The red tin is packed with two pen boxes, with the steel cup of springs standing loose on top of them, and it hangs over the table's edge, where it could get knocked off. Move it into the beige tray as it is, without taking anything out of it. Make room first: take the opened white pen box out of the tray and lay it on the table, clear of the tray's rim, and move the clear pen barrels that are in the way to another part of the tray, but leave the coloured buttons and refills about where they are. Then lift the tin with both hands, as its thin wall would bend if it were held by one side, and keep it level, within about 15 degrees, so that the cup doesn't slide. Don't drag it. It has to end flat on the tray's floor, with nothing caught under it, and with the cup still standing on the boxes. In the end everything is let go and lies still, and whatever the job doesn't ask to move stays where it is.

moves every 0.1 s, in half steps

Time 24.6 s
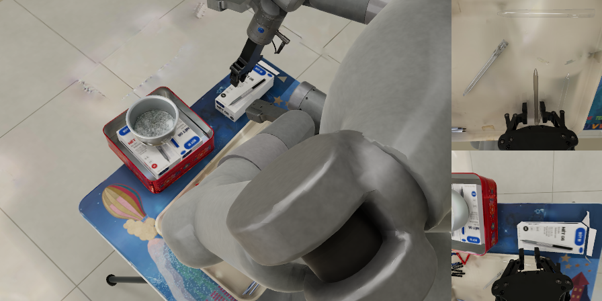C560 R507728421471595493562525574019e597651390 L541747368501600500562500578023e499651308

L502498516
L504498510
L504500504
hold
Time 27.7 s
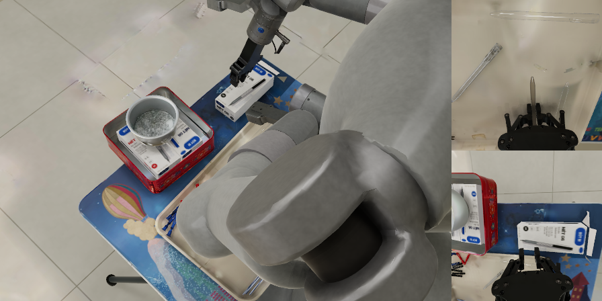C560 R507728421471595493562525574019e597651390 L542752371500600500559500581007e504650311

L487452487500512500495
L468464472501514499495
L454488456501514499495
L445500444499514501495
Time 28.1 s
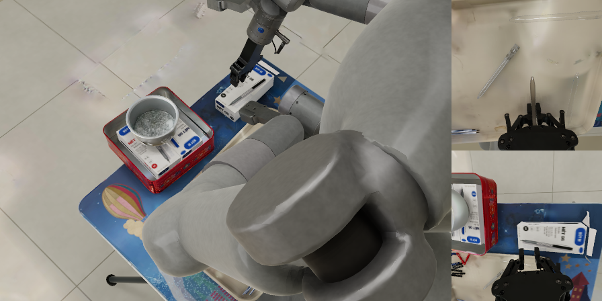C560 R507728421471595493562525574019e597651390 L535746364500600500567500574007e493650305

L467500468500510503495
L467498468501510501495
L460498455501512499495
L444502443499512501495
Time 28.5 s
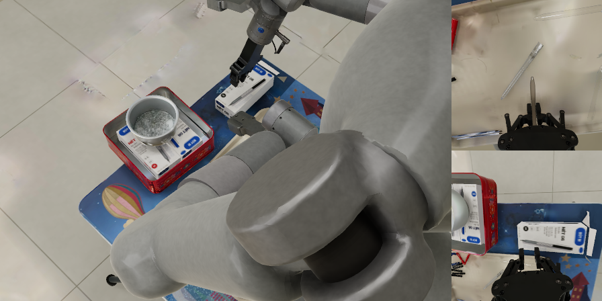C560 R507728421471595493562525574019e597651390 L527746355500600500573500568007e484648298

L465500467499508501495
L467498468500510500495
L458498457501512499495e453474471
L444502443499512501495e447470463
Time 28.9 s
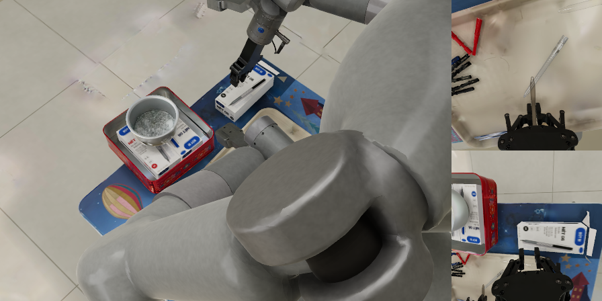C560 R507728421471595493562525574019e597651390 L519746347500600500578500563007e476645291

L464498465500510503495
L468500467500510500495
L467500462501510499495
L458502460499508501495
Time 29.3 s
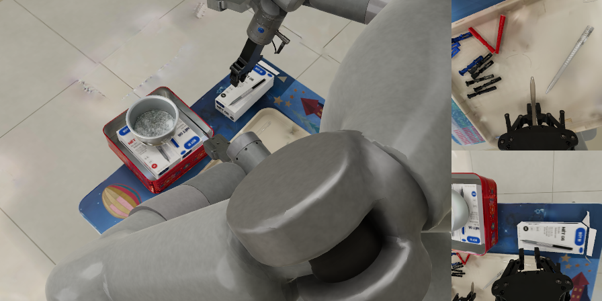C560 R507728421471595493562525574019e597651390 L512746340500600500582500557007e470641285

L470500468500508500495
L477500478500506500495
L486508483
L493514493
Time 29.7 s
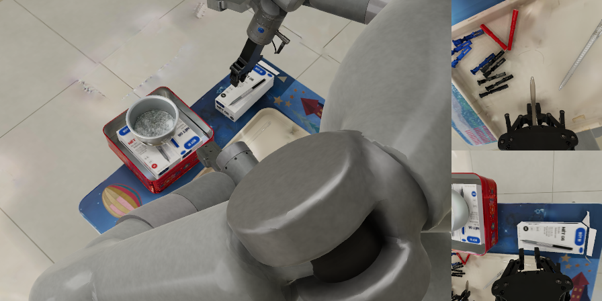C560 R507728421471595493562525574019e597651390 L509747336500600500584500554007e468639282

L494518492500502500495
L497516492
L497514492
L497512494
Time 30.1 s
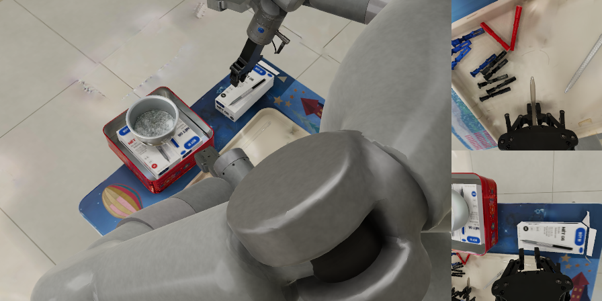C560 R507728421471595493562525574019e597651390 L507750335500600500584500554007e468639282

L497512494
L499512496
L499508496
hold
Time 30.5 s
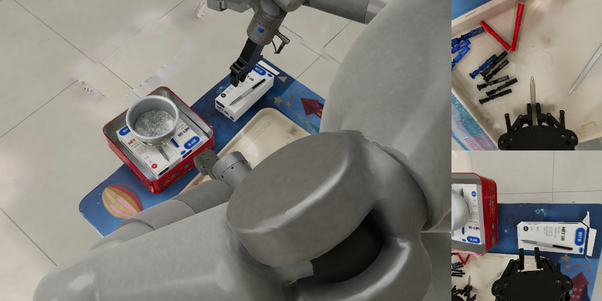C560 R507728421471595493562525574019e597651390 L507752334500600500584500554007e468640282

hold
hold
L501500499500502500517
L501500499500502500517
L500500500500502500513
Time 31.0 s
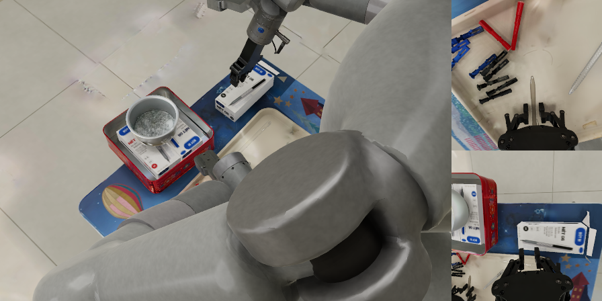C560 R507728421471595493562525574019e597651390 L507752334500600500585500553020e468640282

hold
hold
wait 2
L501480504500508500500
L503458508500518500500
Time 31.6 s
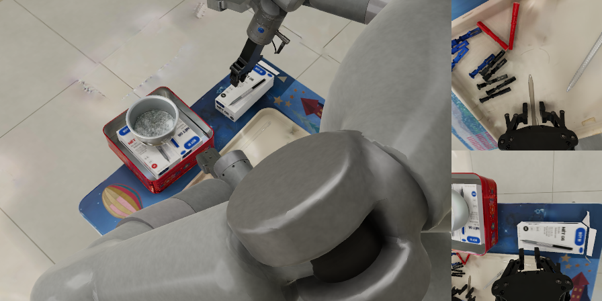C560 R507728421471595493562525574019e597651390 L507749334500600500587500549022e468639283

L508468538501524501500
L512488562501528501500
L514496563500524500500
L511500563501522501500
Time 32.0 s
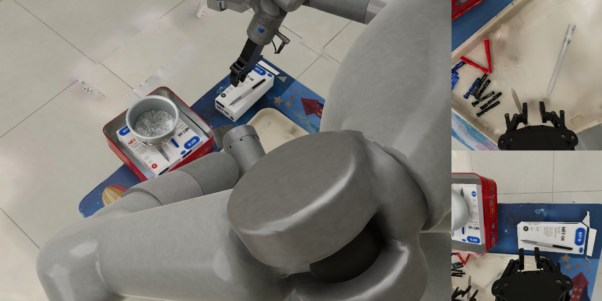C560 R507728421471595493562525574019e597651390 L510746343500600500594500535022e468638291

L512502562501522501500e526510548
L514502558500520500500e528510543
L511502541500512500500
L506500534501510501500
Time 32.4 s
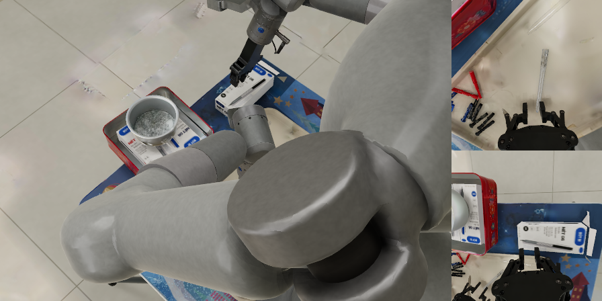C560 R507728421471595493562525574019e597651390 L513747355500600500598500521022e473639300

L505500532501512501500
L505500530500510500500
L503502523500508500500
L500502517500506503500
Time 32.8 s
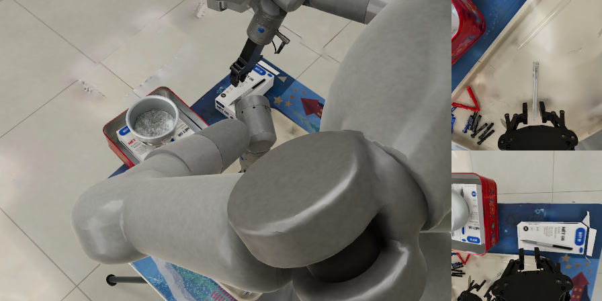C560 R507728421471595493562525574019e597651390 L514747360500600500599500515022e476639305

L500500514499506501500
L502500516
L499500516501504501500e510506504
L500500514501506501500e510508501
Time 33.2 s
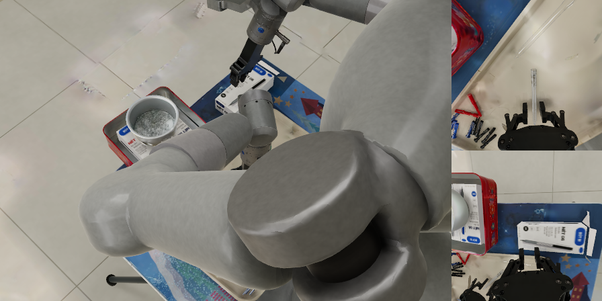C560 R507728421471595493562525574019e597651390 L514747362499600500599501511022e477639307

L504500510
L503498506
hold
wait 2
L500506500
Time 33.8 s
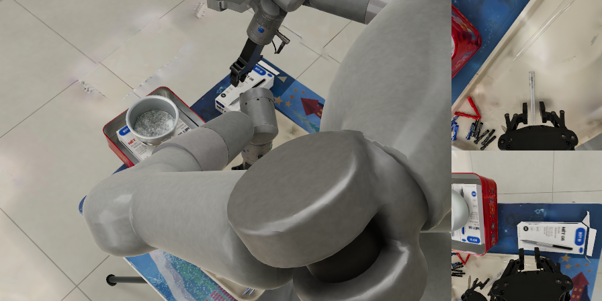C560 R507728421470595493562525574019e597651390 L515748364500600500599500510022e479640307

L500512500500502500500
L500514500
L500514500
L500514500500502500500
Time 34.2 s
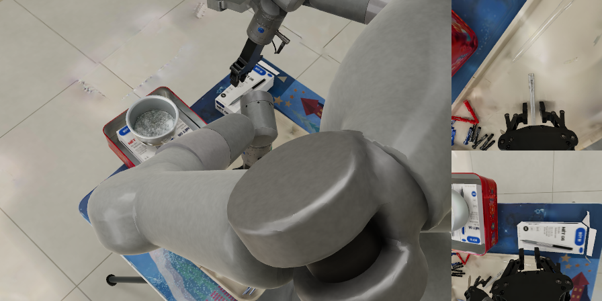C560 R507728421470595493562525574019e597651390 L515750364500600500600500509022e480640308

L499512499
L499510499
L499506501e507510493
Le507508493
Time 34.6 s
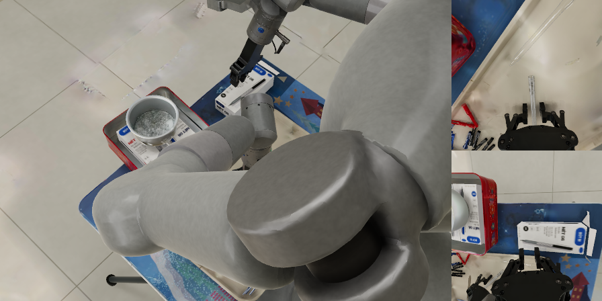C560 R507728421470595493562525574019e597651390 L515752364500600500600500508022e481641308

hold
hold
hold
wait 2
L499502499500500500478
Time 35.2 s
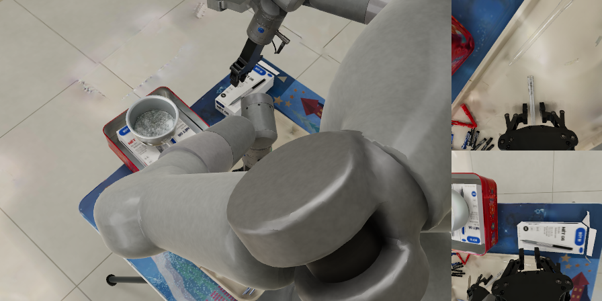C560 R507728421470595493562525574019e597651390 L515752364500600500600500508022e481642307

L499502499500500500478
L501502499500500500488
L503500500500500500494
L503500500500500500494
L503500500500500500494
L498476490500494500494
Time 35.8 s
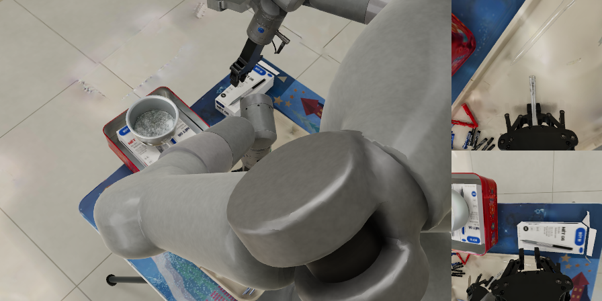C560 R507728421470595493562525574019e597651390 L515752364499600500600500508007e481642307

L495452482500488500494
L487464462501488499494
L481486445501488499494
L476498430500486500494
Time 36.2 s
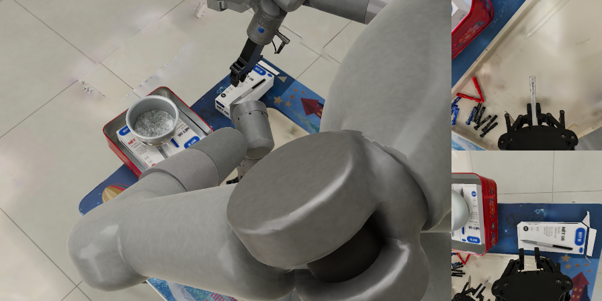C560 R507728421470595493562525574019e597651390 L512746356500600500599500517007e474641298

L488498455500492500494e488506449
L488498455500492500494e489506448
L486496442501490499494
L478500428500488500494
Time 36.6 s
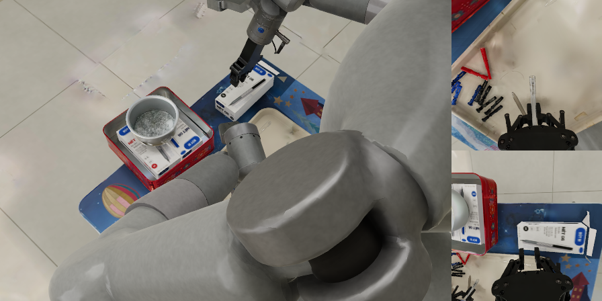C560 R507728421470595493562525574019e597651390 L508746343500600501597500525007e471641285

L485498455500492500494
L488500455499492499494
L485500452500490500494
L484500448499490501494
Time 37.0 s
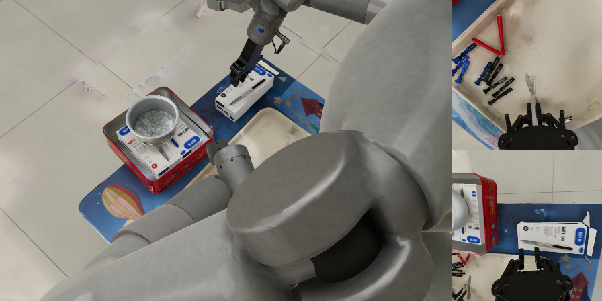C560 R507728421470595493562525574019e597651390 L505746333500600500595500532007e468639276

L489500459500494500494
L491500469500496500494e499498463
L494508480e507504476
L498514490
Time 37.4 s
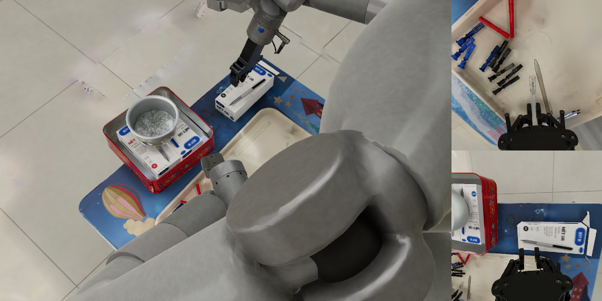C560 R507728421470595493562525574019e597651390 L504747327500600500594500534007e468639271

L497516494
L496514496500498500494
L499512496
L499512496
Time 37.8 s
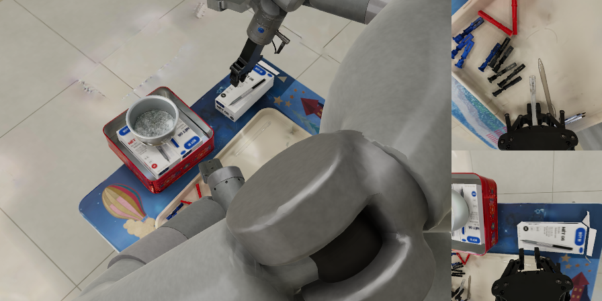C560 R507728421470595493562525574019e597651390 L503750326500600500594500535007e469640270

L499512496
L497510497
L499504499
hold
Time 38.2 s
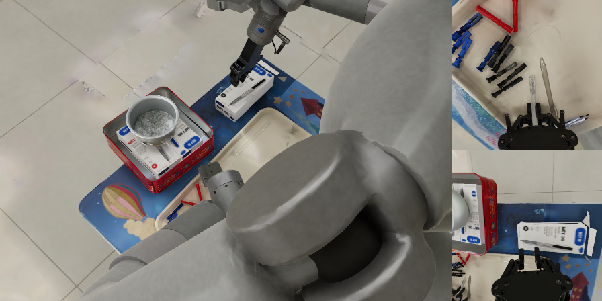C560 R507728421470595493562525574019e597651390 L503752325500600500594500535007e469640270

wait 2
R494500494501500499500 L499500501501498501514
R490500490504502499500 L499500501501498501513
R480500481506504500500 L497472503501496501510
R478502476507504501500e499500501 L492446506503492503500
